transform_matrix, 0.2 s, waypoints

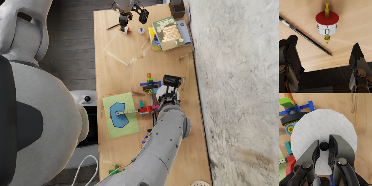R 457 95 185, 16 55 -82, 96 -27 0, 13. L 285 542 81, -8 3 -100, -33 -94 0, 70. Camera 310 -26 949, 2 19 -98, 99 -10 0
right matrix: 0.226 0.962 0.157 0.457 0.788 -0.275 0.551 0.095 0.572 -0.001 -0.820 0.185; gripper: 0.013
left matrix: 0.939 -0.335 -0.081 0.285 -0.333 -0.942 0.027 0.542 -0.086 0.001 -0.996 0.081; gripper: 0.070

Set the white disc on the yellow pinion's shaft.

right matrix: 0.235 0.959 0.158 0.426 0.776 -0.283 0.564 0.114 0.585 -0.010 -0.811 0.182; gripper: 0.000
left matrix: 0.939 -0.335 -0.080 0.285 -0.334 -0.942 0.027 0.542 -0.084 0.002 -0.996 0.080
